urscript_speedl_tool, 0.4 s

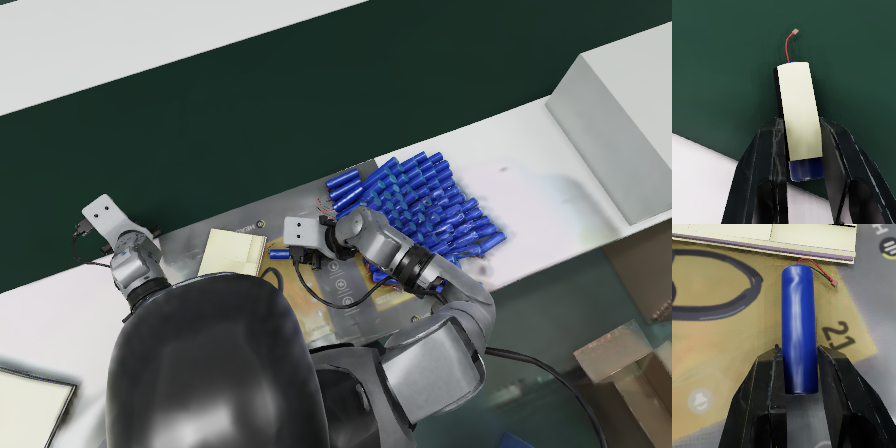R -81 753 238, -67 74 0, 0 1 100, 18. L -403 752 287, -50 69 52, 73 0 69, 19. Camera 764, -2 93 37, 100 2 0

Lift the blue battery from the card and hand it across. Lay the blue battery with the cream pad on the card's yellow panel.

speedl(in_tool([0.013, -0.001, -0.014, 0.01, 0.01, 0.01]), a=5) # right
rq_move(255) # right
speedl(in_tool([0.014, -0.004, -0.063, -0.22, -0.02, 0.21]), a=5) # left
rq_move(255) # left
